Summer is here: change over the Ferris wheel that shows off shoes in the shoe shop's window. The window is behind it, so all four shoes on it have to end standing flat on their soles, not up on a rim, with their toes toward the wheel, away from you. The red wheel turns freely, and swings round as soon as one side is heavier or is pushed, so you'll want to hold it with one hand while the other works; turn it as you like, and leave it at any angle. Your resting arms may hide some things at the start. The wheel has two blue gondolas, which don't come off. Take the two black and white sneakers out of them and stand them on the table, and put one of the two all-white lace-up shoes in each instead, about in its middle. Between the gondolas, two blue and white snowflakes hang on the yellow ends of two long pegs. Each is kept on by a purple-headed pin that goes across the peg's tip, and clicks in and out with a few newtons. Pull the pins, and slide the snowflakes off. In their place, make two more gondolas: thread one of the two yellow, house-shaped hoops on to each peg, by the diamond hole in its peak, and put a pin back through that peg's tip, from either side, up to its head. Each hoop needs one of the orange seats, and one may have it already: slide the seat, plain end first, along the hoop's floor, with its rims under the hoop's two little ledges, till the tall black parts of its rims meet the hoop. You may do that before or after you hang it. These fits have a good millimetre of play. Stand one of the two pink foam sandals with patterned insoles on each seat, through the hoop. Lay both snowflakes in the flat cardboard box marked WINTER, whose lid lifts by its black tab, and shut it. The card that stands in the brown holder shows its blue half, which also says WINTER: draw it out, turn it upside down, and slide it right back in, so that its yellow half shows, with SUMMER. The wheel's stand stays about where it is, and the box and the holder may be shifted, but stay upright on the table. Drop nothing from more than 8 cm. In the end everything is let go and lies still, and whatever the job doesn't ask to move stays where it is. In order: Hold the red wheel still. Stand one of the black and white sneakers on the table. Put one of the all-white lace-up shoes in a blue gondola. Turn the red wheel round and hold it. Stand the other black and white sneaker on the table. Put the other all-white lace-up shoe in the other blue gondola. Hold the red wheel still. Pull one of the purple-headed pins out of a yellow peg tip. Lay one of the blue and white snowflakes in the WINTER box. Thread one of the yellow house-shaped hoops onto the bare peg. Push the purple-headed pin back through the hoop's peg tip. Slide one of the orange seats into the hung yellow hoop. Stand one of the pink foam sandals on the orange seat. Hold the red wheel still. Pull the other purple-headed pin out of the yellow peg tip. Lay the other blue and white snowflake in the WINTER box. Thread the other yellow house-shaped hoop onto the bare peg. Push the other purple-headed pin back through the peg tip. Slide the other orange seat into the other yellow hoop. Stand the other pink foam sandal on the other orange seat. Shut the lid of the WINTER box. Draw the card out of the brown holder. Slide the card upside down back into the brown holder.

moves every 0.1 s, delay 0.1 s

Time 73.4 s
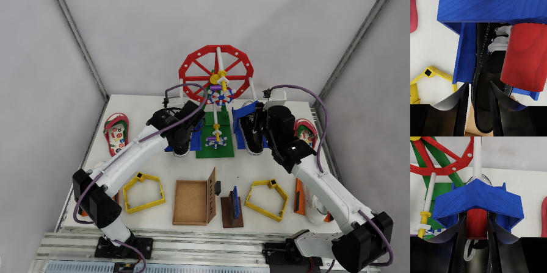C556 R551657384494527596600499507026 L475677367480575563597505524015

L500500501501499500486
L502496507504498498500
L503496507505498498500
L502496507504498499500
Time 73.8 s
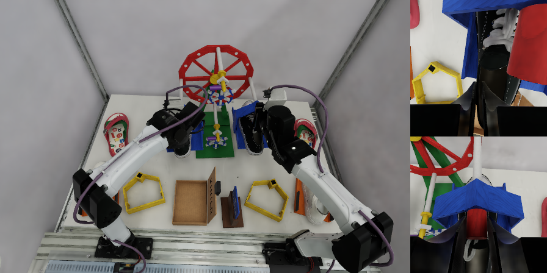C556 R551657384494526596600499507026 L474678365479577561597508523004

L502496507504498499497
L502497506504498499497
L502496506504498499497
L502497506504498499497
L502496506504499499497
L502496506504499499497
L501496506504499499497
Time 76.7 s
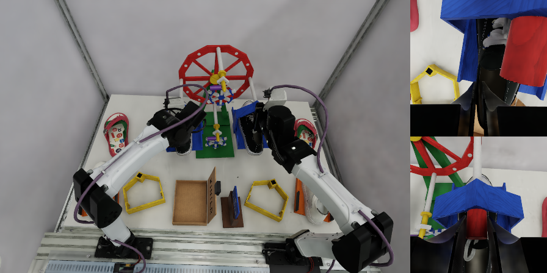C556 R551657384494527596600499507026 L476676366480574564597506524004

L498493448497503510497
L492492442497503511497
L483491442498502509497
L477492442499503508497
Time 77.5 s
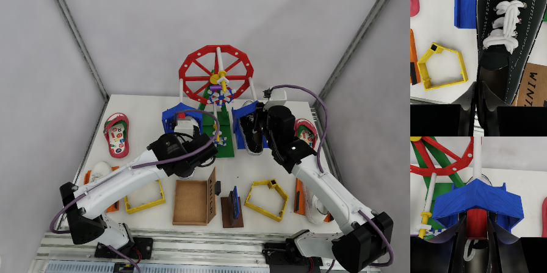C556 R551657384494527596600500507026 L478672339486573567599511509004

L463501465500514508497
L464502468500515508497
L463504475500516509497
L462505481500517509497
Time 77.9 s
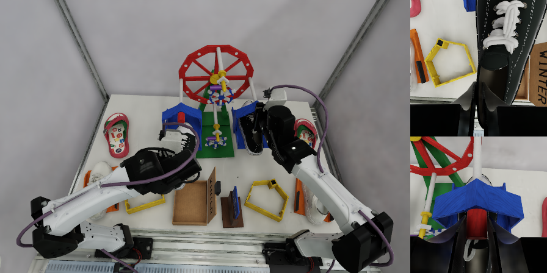C556 R551657384494527596600500507026 L471670330496571570599510496004

L463505485499518509497
L467505486499519507497
L472507484498518506497
L477509482497518506497
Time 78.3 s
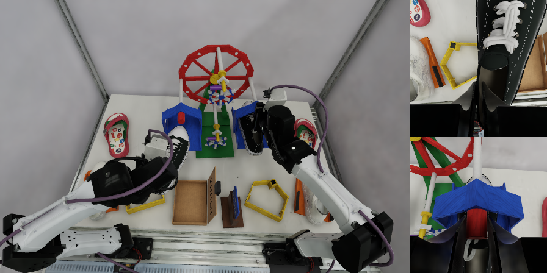C556 R551657384494527596600500507026 L460668327504568573597513482004

L488508474496514506497
L496507468495510505497
L488502480494504508497
L472492498496495508497
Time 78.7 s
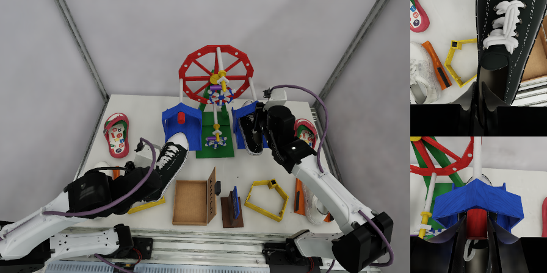C556 R551657384494527596600500507026 L459667319515569571593514466004

L461487513498489509497
L459486517498491510497
L463486516497496511497
L465486518496497510497
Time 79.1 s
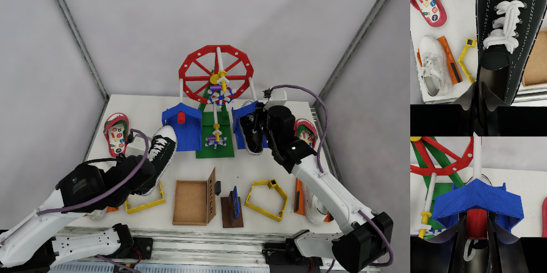C556 R551657384494527596600500507026 L447661326497568574597520485004

L479491513496501508497
L485490516496503506497
L487489519497503505497
L482485525498500504497
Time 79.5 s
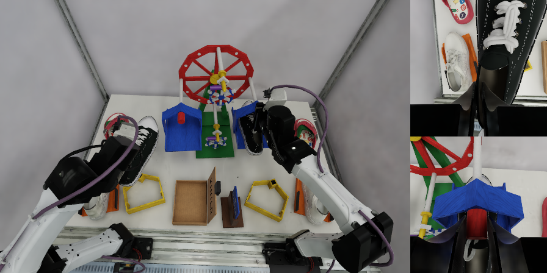C556 R551657384494527596600500507026 L436657332485569571595529492004

L488488520
L491490524499503501497
L491493530499503500497
L491495532500502499497
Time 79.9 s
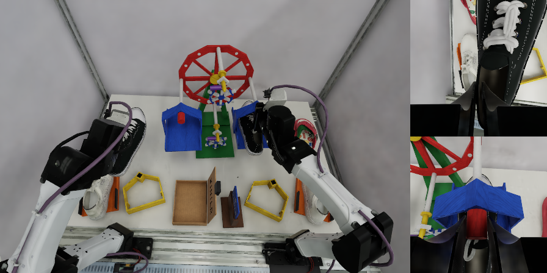C556 R551657384494527596600500507026 L428653338476568569594534499004

L493501539501501499497
L499507542502503497497
L503508540502504496497
L505516542502504495497
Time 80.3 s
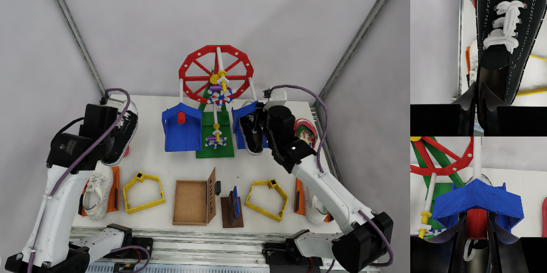C556 R551657384494527596600500507026 L423654348470568567593537505004

L509524542502505494497
L512531544501504493497
L512526535501505494497
L513526536502504493497
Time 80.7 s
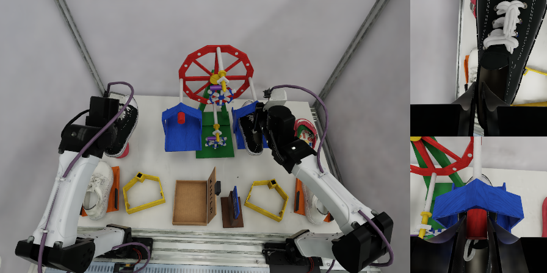C556 R551657384494527596600500507026 L422660359469569565593536506004

L512526537503504493497
L511531541503503492497
L511528535502503493497
L512530535501504492497
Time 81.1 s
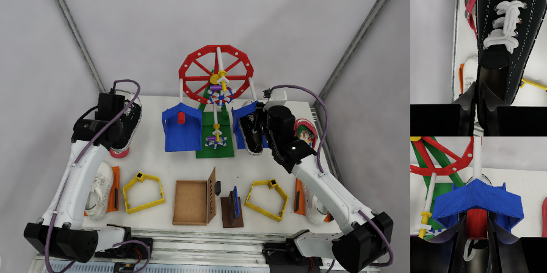C556 R551657384494527596600500507026 L423668368469569565593535507004

L513528536502503492497
L512531541503503491497
L512528534503503492497
L512530533502502491497
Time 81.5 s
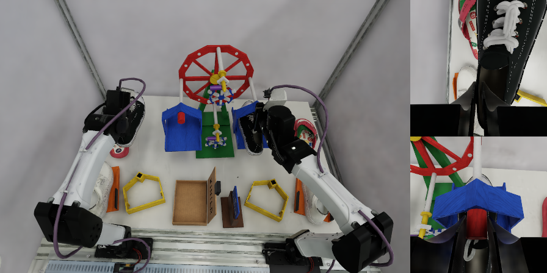C556 R551657384494527596600500507026 L423675377470570565594533508004

L512529534503502491497
L512531540504501491497
L511526533503502491497
L511527533503502491497
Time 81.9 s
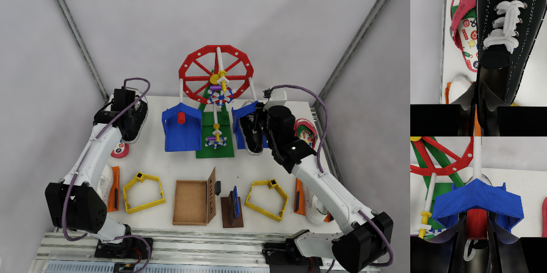C556 R551657384494527596600500507026 L424684386470571564594532509004

L511525534503502491497
L511527540504501491497
L512521534504502491497
L512518535505502491497
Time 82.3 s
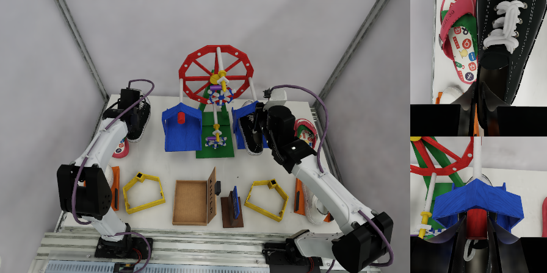C556 R551657384494527596600500507026 L424695394470574560595531510004

L512513537507502490497
L511514544508501490497
L511522538508501490497
L510525528506502491497
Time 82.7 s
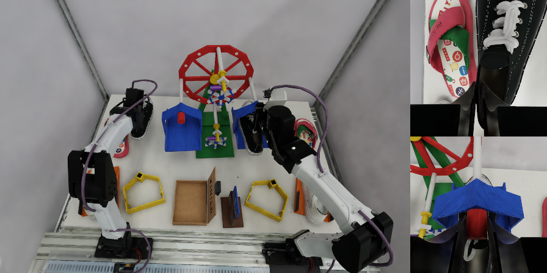C556 R551657384494527596600500507026 L425702403471574561595528512004

L510523518506503492497
L510515512505503493497
L509518507504503493497
L509520504502503493497
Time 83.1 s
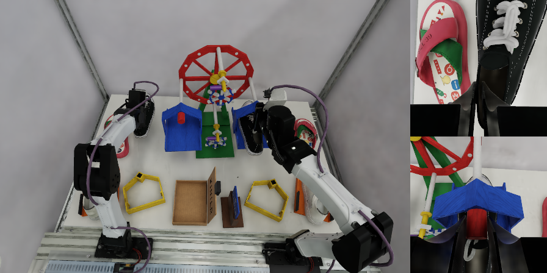C556 R551657384494527596600500507026 L425706407471572563595526514004

L509521502502503493497
L509521502501503493497
L509519502501504494497
L509517502501504494497
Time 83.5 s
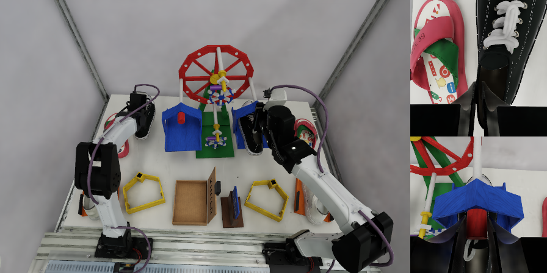C556 R551657384494527596600500507026 L426711407471572563596526514004

L509517501502504494497
L508517501501504494497
L508514501501504494497
L508511501501504494497
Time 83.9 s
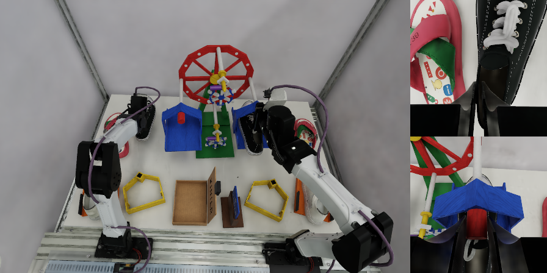C556 R551657384494527596600500507026 L426713407471572563596526514004

L508508501501504494497
L508508500501504494497
L508508500501504494497
L508508500501504494497
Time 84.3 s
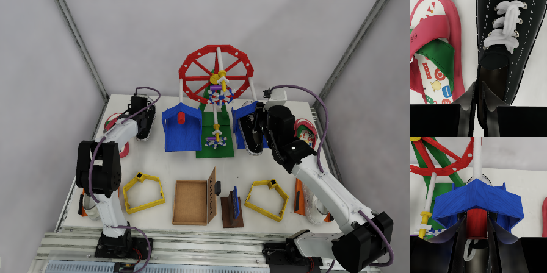C556 R551657384494527596600500507026 L426714408472571564596525514004

L508506499500504494497
L507502500500503495497
L506498502501502497497
L504497501
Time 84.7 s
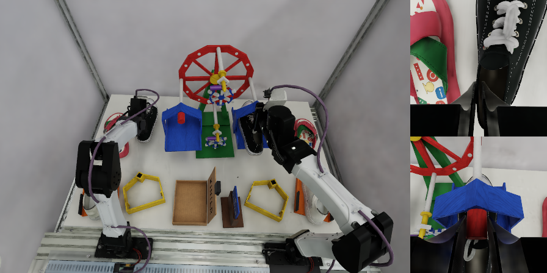C556 R551657384494527596600500507026 L427716407477573564597521511004

L502497501
L501497500
L500498500
L500497500
L500497500
L500498500
L499498500
L499498500
L499498500
L499498500
L499498500
L499498500
L499498500
L499498500
L499498500
L499498500
L499501500
L500504500
L499506500
L499509500
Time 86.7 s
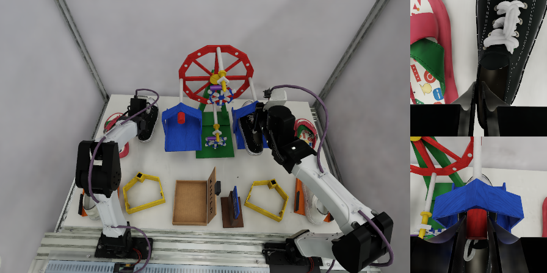C556 R551658384494527596600500507026 L428716408477573565597520511004

L499512499
L500513499
L500515499
L499515500
